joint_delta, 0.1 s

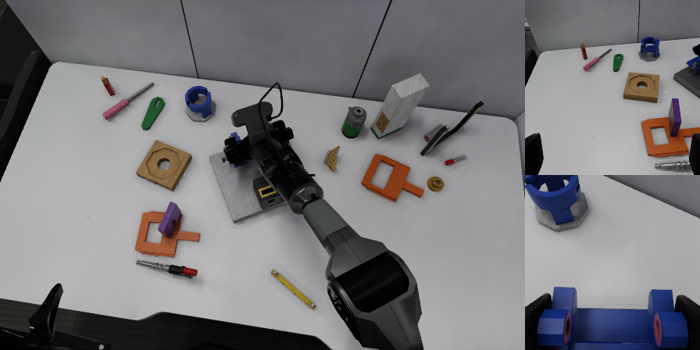R joints 38 136 -104 -13 19 16, 509 48 93, 61 37 -70, 52 -86 0, 80. L joints -4 -1 -29 4 59 1, 115 311 276, 89 2 -46, -2 -100 -7, 100. Camera 101 -46 870, 38 6 -92, 16 -99 0

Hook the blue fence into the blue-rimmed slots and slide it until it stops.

R500504493503511495459
